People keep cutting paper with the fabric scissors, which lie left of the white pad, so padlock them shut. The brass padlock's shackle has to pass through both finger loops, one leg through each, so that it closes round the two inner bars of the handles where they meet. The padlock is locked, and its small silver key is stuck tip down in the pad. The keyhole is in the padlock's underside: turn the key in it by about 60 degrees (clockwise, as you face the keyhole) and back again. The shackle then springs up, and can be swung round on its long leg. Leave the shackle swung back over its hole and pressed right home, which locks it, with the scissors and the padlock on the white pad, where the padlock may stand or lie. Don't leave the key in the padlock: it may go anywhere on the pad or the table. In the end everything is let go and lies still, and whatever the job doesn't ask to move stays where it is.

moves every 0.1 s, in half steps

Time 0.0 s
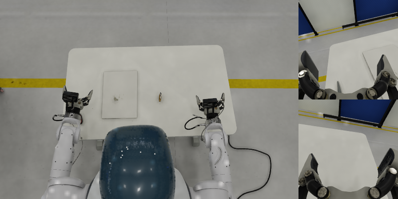C569 R580778370499501600598480501127e583771229 L415773374510500600598520491126e404770233

R476516498486496501490 L516516497484498495491
R450532499472492500490 L533532492468494492491
R434534497470488500485 L547534489465496490484
R434532497470488502490 L547534489465496488489
R436532498470490502485 L545532491467494488485
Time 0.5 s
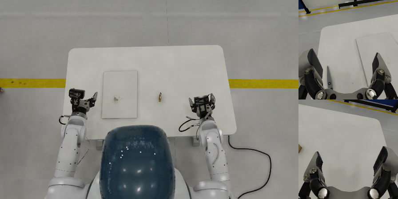C569 R568788370492526596598483513108e584771231 L422783372505528596599510491107e407771234

R434530499470490500489 L547530491467494488490
R434530499470490502484 L549532491465496488485
R434530499472490502489 L547528493465496488489
R434530499470488502485 L546528495467494488484
R434532499470488502490 L548528495467494488490
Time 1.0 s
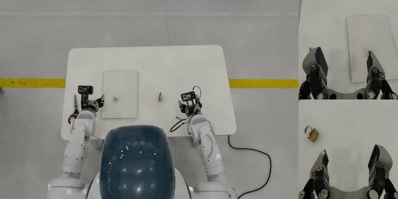C569 R552797368484552584596489526085e582772239 L433793368505557582600497496084e413774242

R442528502472490502485 L544528495469496490485
R450526501476492500489 L534522498474498492490
R460520501482494501494 L528518500478498492493
R476512502490496501500 L516510501488498495500
R482510503492498501491 L514506501490498497490
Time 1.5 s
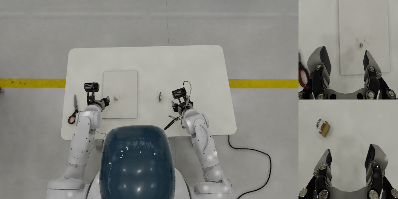C569 R543803368479565573595495532071e579773248 L440798367507572569600491500070e417775250

R480512499490498499491 L514512497488498497491
R478512498490496501494 L516510499490498497494
R482508501492496501500 L512510499492498497500
R486508501492498499500 L510508499492500497500
R484508501494498500500 L510508499492500497500
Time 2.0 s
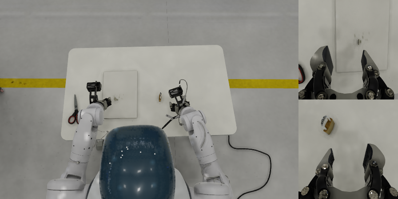C569 R538805368477571567594497535064e577774252 L443800366507577563599489502063e419775254

R486508501494498502500 L510506499492498497500
R488508499492498501500 L512508499492498497500
R492504499 L506504500
R494502500 Le490496505
Le490496503
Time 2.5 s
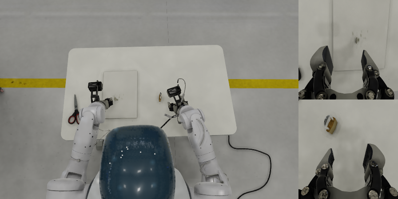C569 R537806368476573564593499536064e576774254 L445802366508580560599487504063e419775256

hold
hold
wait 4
R487496507490508497494 L504504504491504491494
R473490512478516496494 L507510509479510485494
R460480521476518498492 L505508514475510482490
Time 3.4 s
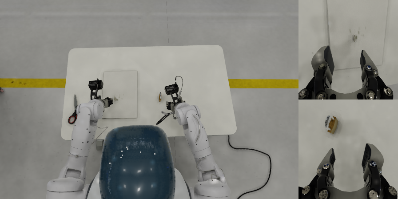C569 R534807369483580557596501528058e571773261 L446803366517585551598481500057e418773261

R460480523476520496494 L505506514477508482493
R460480521476520496492 L505506514477508480489e476476552
R460480521476518498494 L507508513475508480493e468470556
R462480521476518496492e470460580 L497508514475508484490
R464482522474520496494e529426602 L503508514477510484493
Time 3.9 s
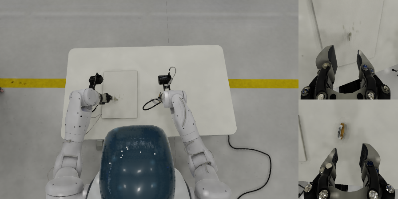C569 R523804372493592538600504509046e561767279 L448806368535589529593464498042e414767274

R468484522476518494491 L507510515477510482488
R490488525479516489494 L511512513479508483492e480464551
R491492517486510493500 L507506509487504489495e470470532
R501500514492506495493 L496510506494500500487
R498510504492506497493e497476520 L504514506498500498487
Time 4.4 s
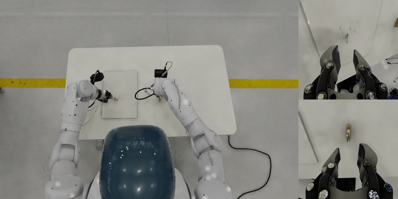C569 R520804375500597524600501498035e564752296 L450809371544588516590455498025e412761283

R498510502492506499500e499476520 L512516503496502498492
R503506508496504498500 L512514501e483484513
R503508508496506498500 L512510503498502498500e477482512
R496510504494504500500 L498514502
R496508504494504500500e493478516 L504514504496500498500
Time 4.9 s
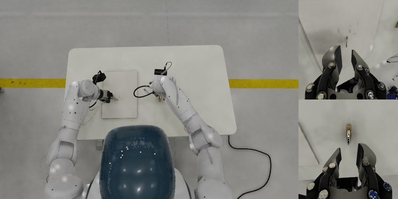C569 R519807376501598518600500493032e562748299 L452813371546588514589454498020e410759285

R498504504e501478514 L506508502
R506500504 L506502500e488490505
R506500502 L506498500e486492503
L496500500
hold
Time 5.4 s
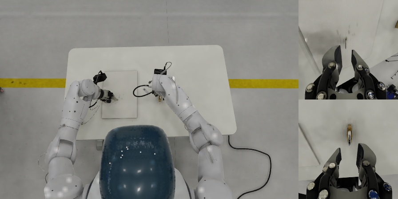C569 R519807376502598518600499493032e562746300 L453813372547587513588453498020e409758286

hold
hold
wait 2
R500510500 L506512500
R498520500 L510520501
R498520496 L510518501
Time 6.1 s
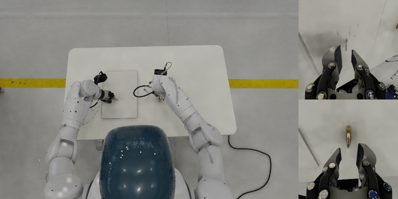C569 R519809377502598518600499493032e562746300 L454815372547587513588453499020e410758286

R496516498 L508514501
R498514502e500490506 L506516502e492490505
R498514500e501488508 L508514503e489488507
R506512502 L500514504
R504514502 L502512504
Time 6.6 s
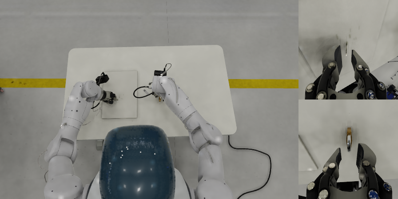C569 R519812377502598518600499493032e562746300 L455819372547587513588453499020e409757287

R500516502 L506512502
R498510498 L506508502
R498504498498502500467 L504504502502502500479
R498502498498502500467 L502500502502502502479e494494504
R496500500498500500480 L500500502500500502490e494494504
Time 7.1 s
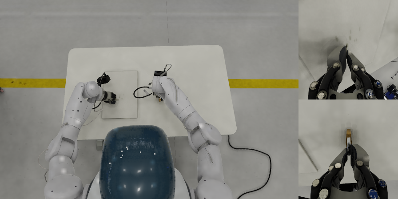C569 R519814377502598518600499492006e561746300 L456820372547587513588453498001e410757287

R498500500500500500494 L496500502
R498500498500500500494
R498500498500500500494
hold
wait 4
R500492500 L498494500
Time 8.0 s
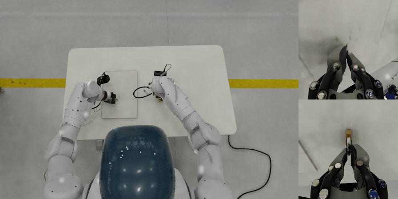C569 R519814377502598517600499492007e561746300 L456820372546588513589454498001e409756288

R500486500 L494488500
R502480502502498500494 L494482498502502498499
R502478502 L494480498
R500470500512490503494 L492474493512508499499
R500462496522480506494 L493466491520514497499e454498471
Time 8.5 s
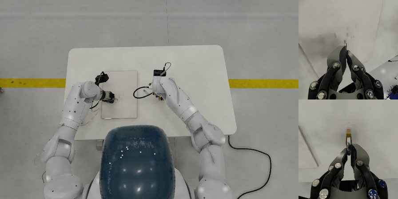C569 R519808377500597523600501497007e566746299 L455815372548586516588453492001e405756285

R501462490526474508494e578504475 L489462487526516496499e444496462
R501460490528474508494e576500473 L485462485530518498499
R505458488528474504494 L487462483530520498499
R501458486526474506494 L487458483530520496499
R501476492516484505494 L491476489516510497499
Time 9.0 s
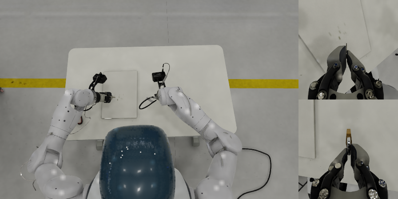C569 R518798374488590542598504520007e582747292 L452805369554579529583455466001e394755276

R502490498506496502494 L494494494
hold
hold
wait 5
R499492492510488503494 L509490491512508499499
R499484482522478506494 L515480483524516498499
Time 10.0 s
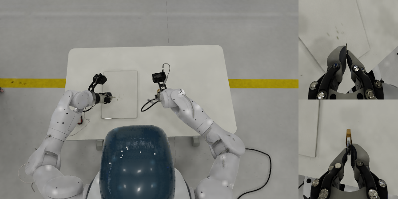C569 R518796374483586548596504527007e586748289 L454803368557576532581457460001e392756273

R502486472526474508494 L516480477530518498499
R502486470526474508494 L514480475530518498499
R502486470524474506494 L514482473528520498499
R502486470524474506494 L514480475528518498499
R502486472526474506494 L516480477528518498499
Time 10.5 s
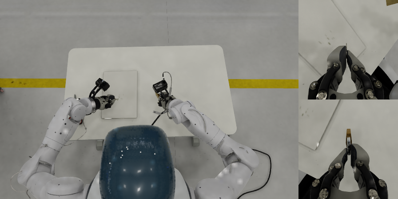C569 R517790367464571560586501550007e599749277 L458796363565564541571469436001e387755264

R504488472524476506494 L516480475528518498499
R504488470524476506494 L516480475528518498499
R504486472526474506494 L516480475528518498499
R504486472526474506494 L516480475526518496499
R504486472524474506494 L516480475528520496499
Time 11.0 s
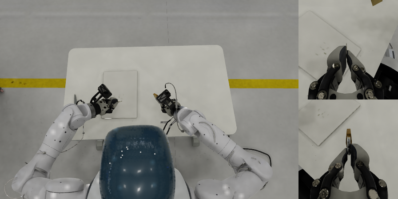C569 R517785361447555565574492567007e608745266 L463791358573552544559484421001e383754258

R504488472524474506494 L516480477528518498499
R504486474526476506494 L516480477528518498499
R504488472524476506494 L518478475528520496499
R502490470524474506494 L518480475528518496499
R504492472524474506494 L518478477528518498499
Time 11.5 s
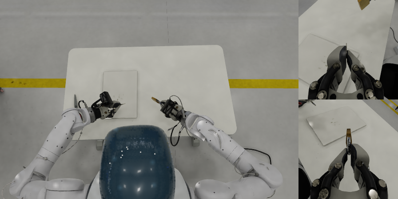C569 R516779354429535561557479579007e613740259 L467785352582537543544505410001e382754254

R506494474524476504494 L518478475528518498499
R506492474524476504494 L518478477528518496499
R506492474524476506494 L518480475528520496499
R506492474524476506494 L518480477528518496499
R506492474524476506494 L518480477526518498499e489486509
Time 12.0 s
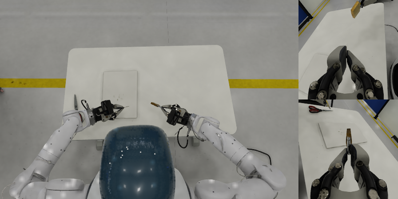C569 R516774346413515547538460583007e615738257 L473777346591522535528531409001e382754253

R504490474524476506494 L520482473526520498499e487482513
R504490476524474506494 L516480477528520498499
R502488478524474506494e492514505 L518480477528518498499
R503488480524476506494e489516507 L517480479528518498499
R499486482526476508494 L521482479528520496499
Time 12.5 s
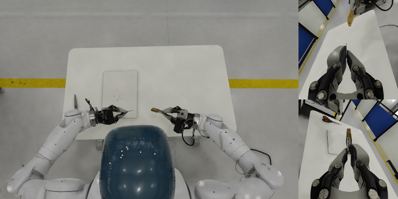C569 R517770339404502526520442579007e614740259 L478771340596512524514553416001e381752256

R495490484526476506494 L523484484528518496499
R489492489524476506494 L529488486528518498499
R484494493524476508494 L531492488528520498499
R484496497524478508494 L531492492526518496499
R486498497520482505494 L526494494522514496499
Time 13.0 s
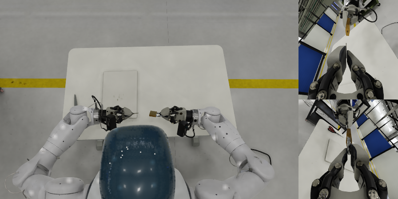C569 R514768335400492504508426567007e608744266 L485768336599504510504572431001e384754262

R488498499514486503494 L522496494518512497499
R492500499508492501494 L514500497510508501499
R494500500508492503494 L512498499508506501499
R494500498510490503494 L512498497510508499499
R490500497510490503494 L514498495512508499499
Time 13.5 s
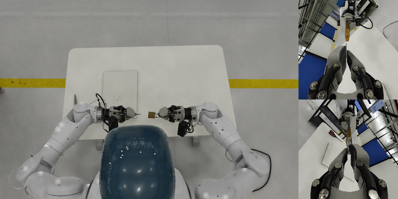C569 R512767334401490494504420560007e605746271 L488767335600503503500579439001e386755265

R490498497510490503494 L514498495512508499499
R492500497508490503494 L514498495510508499499
R496500502504494500494 L508500499506504498499
hold
hold
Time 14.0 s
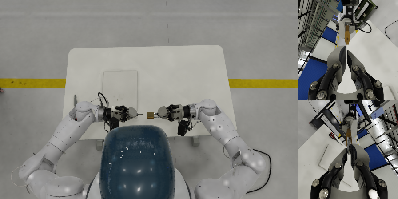C569 R511767334401490488502417556007e603747273 L490767335600501500499583444001e388755267

R498504498
R498504498
hold
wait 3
L506502500
L512504499
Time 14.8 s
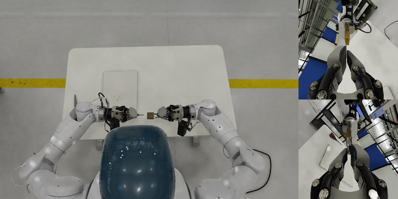C569 R511767333401490488502418557007e603747273 L491767335600501499499583444001e388755268

L510502499
L510502501
L512504501
L508502499
L502500500
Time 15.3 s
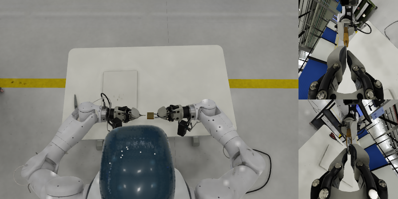C569 R511767334401490488502418557007e603747273 L493768334600501499499583444001e390756268

hold
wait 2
L502500500
L504500500
L506500500
L508500501
